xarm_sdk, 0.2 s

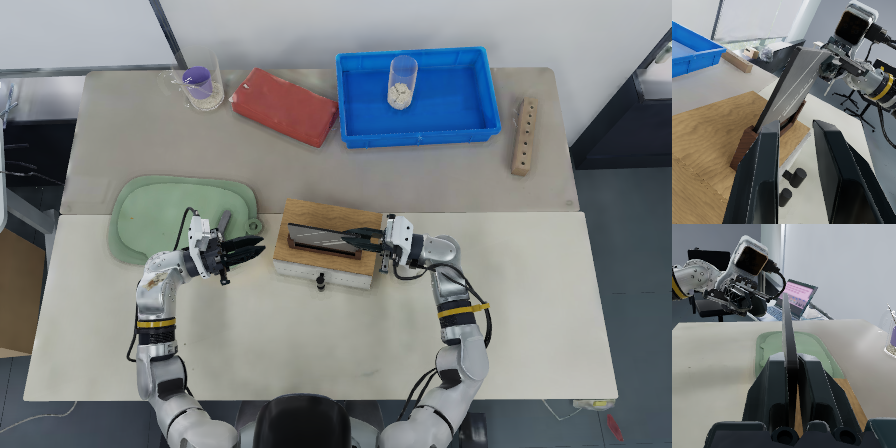R 362 -55 213, 16 99 2, 99 -16 4, 5. L 351 105 204, 31 -95 2, -87 -28 40, 17. Camera 56 -44 1085, 35 1 -94, 1 -100 -1
right.set_servo_cartesian([361.9, -54.7, 213.3, 61.1, -87.5, -160.6])
right.set_gripper_position(51)
left.set_servo_cartesian([350.9, 105.4, 204.2, 87.4, -66.3, 20.3])
left.set_gripper_position(175)

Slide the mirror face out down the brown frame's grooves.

right.set_servo_cartesian([362.7, -52.6, 199.5, 72.2, -88.5, -171.7])
right.set_gripper_position(0)
left.set_servo_cartesian([350.8, 105.4, 204.0, 87.2, -66.3, 20.6])
left.set_gripper_position(179)
